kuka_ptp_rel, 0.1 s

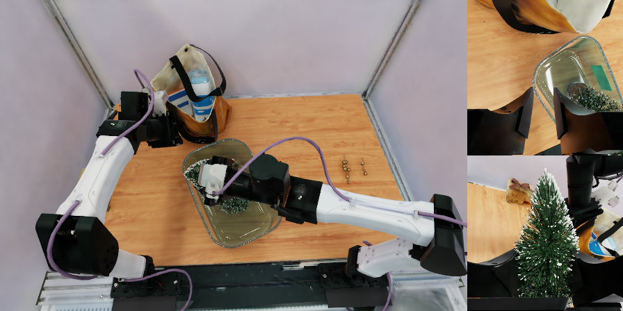R joints 67 80 64 7 -3 -31, 191 117 304, 34 93 -14, 83 -22 51, 53. L joints -7 84 78 -42 15 -9, 371 212 213, 61 -34 -72, -17 -94 30, 30. Camera -129 38 872, 55 0 -83, -4 -100 -2

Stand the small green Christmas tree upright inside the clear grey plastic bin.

R: PTP_REL {A1 0.28, A2 -0.83, A3 -1.22, A4 1.04, A5 0.26, A6 0.06}
R: GRIP(15.2)
L: GRIP(30.3)
